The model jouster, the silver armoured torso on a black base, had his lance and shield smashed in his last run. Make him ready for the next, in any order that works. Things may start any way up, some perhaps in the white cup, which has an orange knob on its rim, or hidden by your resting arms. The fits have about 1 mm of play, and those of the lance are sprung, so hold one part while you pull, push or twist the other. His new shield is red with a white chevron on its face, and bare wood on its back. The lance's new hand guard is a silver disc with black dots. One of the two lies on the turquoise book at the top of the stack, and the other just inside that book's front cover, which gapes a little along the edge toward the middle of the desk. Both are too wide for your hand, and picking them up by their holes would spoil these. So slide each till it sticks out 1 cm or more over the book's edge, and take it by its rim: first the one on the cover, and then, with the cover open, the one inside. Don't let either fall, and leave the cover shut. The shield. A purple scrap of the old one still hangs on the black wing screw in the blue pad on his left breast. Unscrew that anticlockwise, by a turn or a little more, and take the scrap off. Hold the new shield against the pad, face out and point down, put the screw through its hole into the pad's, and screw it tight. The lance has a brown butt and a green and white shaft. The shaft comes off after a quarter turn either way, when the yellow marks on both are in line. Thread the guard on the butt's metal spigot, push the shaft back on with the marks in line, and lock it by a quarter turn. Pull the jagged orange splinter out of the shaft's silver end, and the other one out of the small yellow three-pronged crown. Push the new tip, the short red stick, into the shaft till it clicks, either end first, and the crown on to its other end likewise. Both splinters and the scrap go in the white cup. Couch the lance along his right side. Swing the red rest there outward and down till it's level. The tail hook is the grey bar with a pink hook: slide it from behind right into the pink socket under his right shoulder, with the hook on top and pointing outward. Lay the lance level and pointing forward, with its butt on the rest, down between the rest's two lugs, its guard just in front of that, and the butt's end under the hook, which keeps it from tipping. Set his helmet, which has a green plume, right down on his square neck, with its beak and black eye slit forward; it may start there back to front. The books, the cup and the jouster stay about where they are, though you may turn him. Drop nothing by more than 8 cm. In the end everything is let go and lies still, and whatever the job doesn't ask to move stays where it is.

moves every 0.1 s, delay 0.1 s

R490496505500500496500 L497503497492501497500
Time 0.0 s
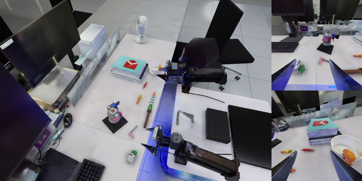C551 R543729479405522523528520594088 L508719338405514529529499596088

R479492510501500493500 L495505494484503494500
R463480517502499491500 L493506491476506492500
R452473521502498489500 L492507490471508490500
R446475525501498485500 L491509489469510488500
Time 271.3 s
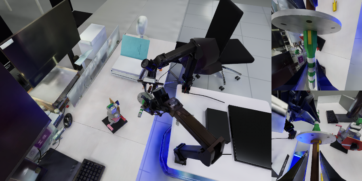C551 R516702400482548414403506524030 L506698375441572535565569468018

R493504503502504502500
R493503503502504502500
R493503503503503502500
R493502503503504502500
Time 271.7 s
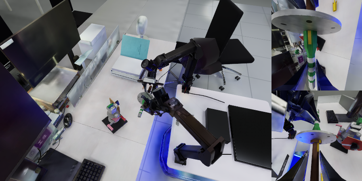C551 R516702400482548414403506524030 L506698375441572535565569468018

R494502503502504501500
R493503503502504501500
R493503503502504502500
R496498512503504502500
R499493520503504502500
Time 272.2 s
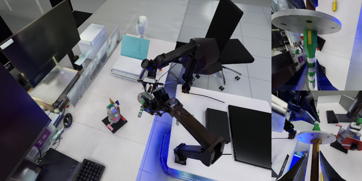C551 R516702400482548414403506524030 L506698375441572535565569468018

R500494529505504500500
R500498533508505499500
R498518540517508495500
R496534545525511493500
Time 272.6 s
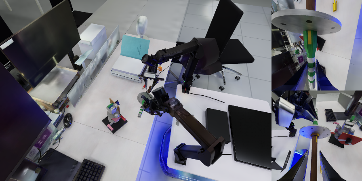C551 R518700409481552417404507527030 L506698375441572535565569468018

R494545550530513491500
R494548552532513490500
R493549555534512490500
R493548556534511490500
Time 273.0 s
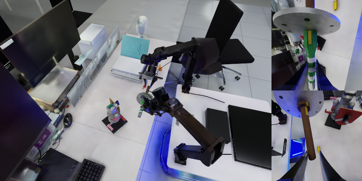C551 R518711423480574435408508537030 L506698375440572535565569468018

R494546557534508490500 L502501501
R497543556534505488500
R498541555533502487500
R499539554532500487500
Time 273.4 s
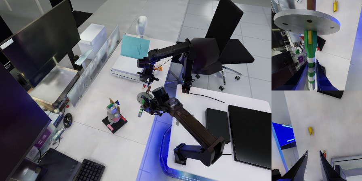C551 R516727440488594468412505547030 L506698376440572536565569469018

R499534549529500488505
R499529544527500490505
R499521537522500492500
R500516531519499494500
